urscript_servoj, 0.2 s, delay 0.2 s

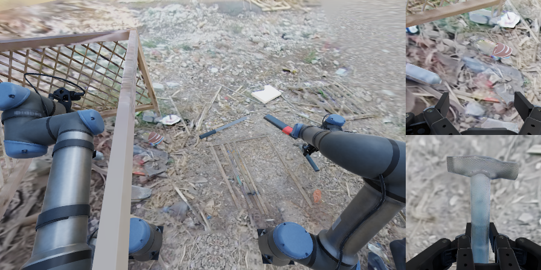R joints -111 -114 -104 -52 90 -32, 500 -635 46, 0 0 -100, 18 -98 0, 26. L joints 109 -114 107 -111 -99 16, 372 532 416, 49 0 -87, 1 -100 1, 87. Camera -102 22 920, 65 3 -76, 3 -100 -1
servoj([-1.9297, -1.9960, -1.8105, -0.9017, 1.5733, -0.5502]) # right
rq_move(181) # right
servoj([1.9108, -1.9870, 1.8666, -1.9351, -1.7317, 0.2708]) # left
rq_move(1) # left

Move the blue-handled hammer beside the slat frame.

servoj([-1.9289, -2.0266, -1.8304, -0.8533, 1.5727, -0.5494]) # right
rq_move(255) # right
